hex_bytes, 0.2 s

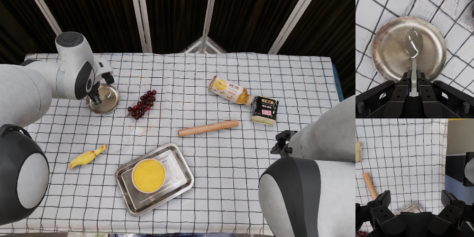R 245 549 83, 1 100 -4, -7 -4 -100, 85. L -312 812 398, -10 99 -6, 51 0 -86, 8. Camera 857, 1 93 37, 100 -1 0

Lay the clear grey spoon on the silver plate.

800800800800800800002802800807800800800FF4
